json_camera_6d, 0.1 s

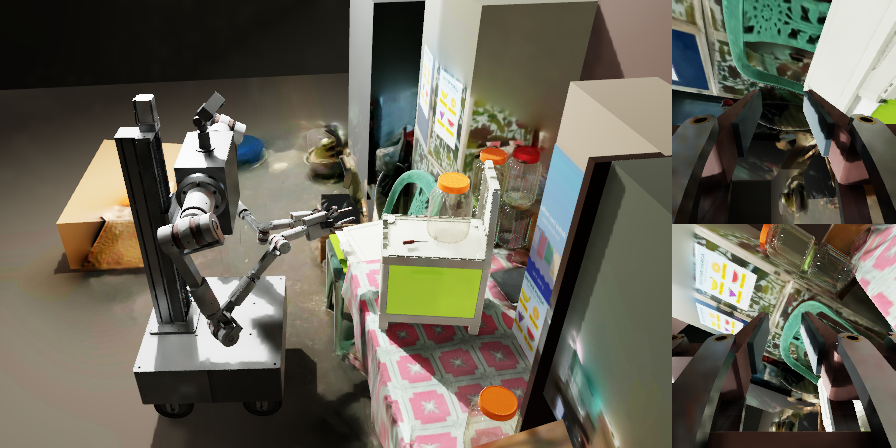R 52 -37 2244, 85 -31 42, 24 95 20, 30. L -26 -29 2652, 87 -13 47, -4 94 33, 38. Base. Head -11 43. Camera 1467, 0 -83 -56
{"right": {"position": [0.052, -0.037, 2.244], "rotation": [0.461, 0.070, -0.885, 0.242, 0.949, 0.201], "gripper": 0.030}, "left": {"position": [-0.026, -0.029, 2.652], "rotation": [0.484, 0.312, -0.818, -0.040, 0.941, 0.335], "gripper": 0.038}, "base": [0.000, 0.000, 0.000], "head": [-0.193, 0.749]}

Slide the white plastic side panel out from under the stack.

{"right": {"position": [0.053, -0.027, 2.251], "rotation": [0.460, 0.070, -0.885, 0.243, 0.949, 0.201], "gripper": 0.031}, "left": {"position": [-0.026, -0.020, 2.658], "rotation": [0.484, 0.309, -0.819, -0.039, 0.942, 0.333], "gripper": 0.037}, "base": [0.000, 0.000, 0.000], "head": [-0.192, 0.748]}
